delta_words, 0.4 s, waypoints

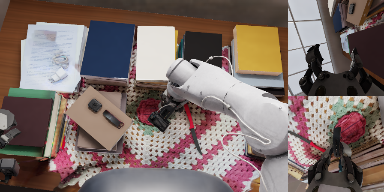R 89 942 237, -14 98 -16, -76 0 65, 20. L -372 736 144, 59 34 74, -21 94 -27, 95. Camera 1001, 0 96 29, 100 0 0

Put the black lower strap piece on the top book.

R left 53 up 57 near 16 tipnear 2 cw 24 tipleft 2 close 11 L right 0 open 1
